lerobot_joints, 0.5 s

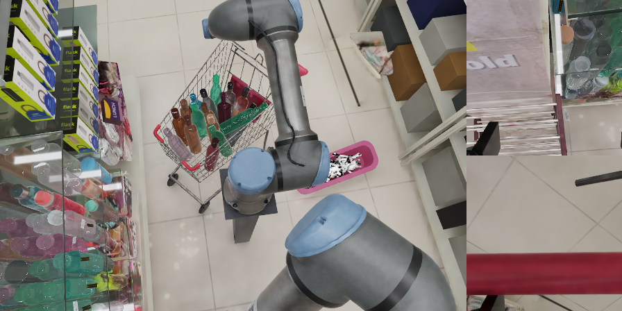R joints -177 -164 -66 -29 76 -131, -168 -1066 -235, -24 -20 -95, 66 -75 -1, 87. L joints -46 -53 -110 -85 71 41, 371 303 436, 48 0 -88, -3 -100 -2, 88. Camera 78 -1 1015, -5 -35 -94, -99 13 0
{"right_j1.pos": -177.4, "right_j2.pos": -163.8, "right_j3.pos": -66.3, "right_j4.pos": -28.9, "right_j5.pos": 75.6, "right_j6.pos": -131.0, "right_grip.pos": 100, "left_j1.pos": -45.9, "left_j2.pos": -52.8, "left_j3.pos": -110.3, "left_j4.pos": -85.0, "left_j5.pos": 70.9, "left_j6.pos": 41.3, "left_grip.pos": 100}

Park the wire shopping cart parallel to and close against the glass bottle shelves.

{"right_j1.pos": -175.0, "right_j2.pos": -161.9, "right_j3.pos": -70.4, "right_j4.pos": -27.0, "right_j5.pos": 75.9, "right_j6.pos": -130.8, "right_grip.pos": 100, "left_j1.pos": -45.9, "left_j2.pos": -52.8, "left_j3.pos": -110.3, "left_j4.pos": -85.0, "left_j5.pos": 70.9, "left_j6.pos": 41.3, "left_grip.pos": 100}
